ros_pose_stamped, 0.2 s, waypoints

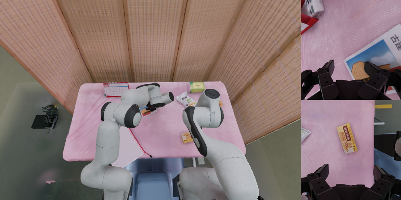R 325 -249 306, -3 0 -100, -100 3 3, 85. L 583 94 29, 12 64 -76, -14 -74 -65, 62. Camera -92 34 1256, 52 0 -85, 2 -100 1
right_pose: {position: {x: 0.3250, y: -0.2489, z: 0.3062}, orientation: {x: 0.697, y: -0.717, z: -0.010, w: 0.009}}
right_gripper: {position: 0.0849}
left_pose: {position: {x: 0.5832, y: 0.0937, z: 0.0293}, orientation: {x: -0.933, y: 0.089, z: -0.032, w: 0.346}}
left_gripper: {position: 0.0623}

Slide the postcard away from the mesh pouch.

left_pose: {position: {x: 0.6014, y: 0.1647, z: 0.0281}, orientation: {x: -0.935, y: 0.099, z: -0.035, w: 0.338}}
left_gripper: {position: 0.0624}
